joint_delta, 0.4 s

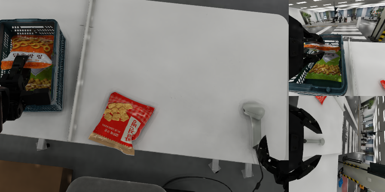R joints 65 -57 -20 -118 -57 -6 -10, 347 -438 189, 85 3 -53, 4 -100 0, 94. L joints 76 125 25 -103 40 27 34, 528 397 153, 79 7 -61, -61 -5 -79, 35. Camera 154 -35 1293, 25 2 -97, 8 -100 0

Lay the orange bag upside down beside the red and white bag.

R500500500500500500500499 L378395426320445604615465
